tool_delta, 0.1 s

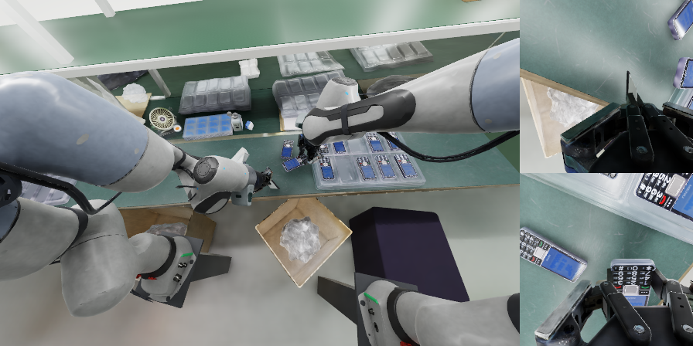R 147 630 403, -18 98 -10, 40 -2 -92, 50. L -16 625 286, 41 87 28, 71 -50 50, 3. Camera 714, -7 88 47, 100 8 0

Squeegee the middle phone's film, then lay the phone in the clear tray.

R535548482507509553459 L500500500500500500497
